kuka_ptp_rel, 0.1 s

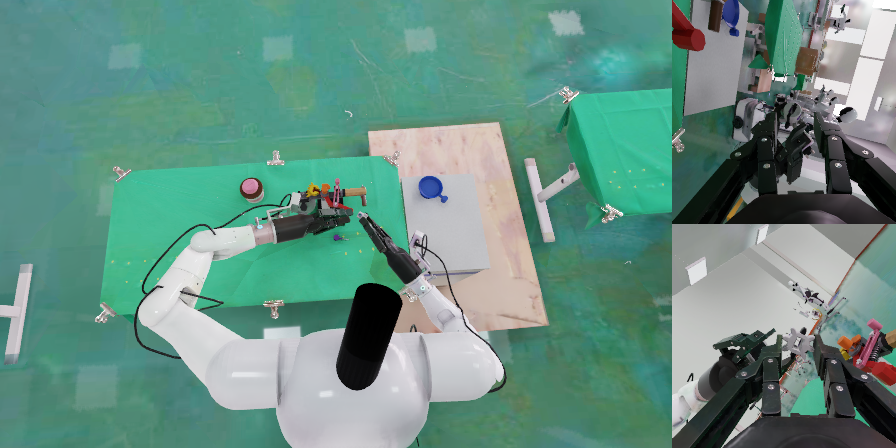R joints 18 -63 -24 51 -5 -72 -11, 407 -74 337, 75 62 23, 49 -30 -82, 31. L joints -64 43 58 -71 31 54 -85, 416 -20 352, 26 -93 -24, 22 -19 96, 37. Camera 55 30 1415, 30 -1 -95, -3 -100 0

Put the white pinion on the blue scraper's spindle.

R: PTP_REL {A1 -0.05, A2 0.11, A3 0.02, A4 0.15, A5 0.02, A6 0.05, A7 0.07}
R: GRIP(0.0)
L: GRIP(35.8)
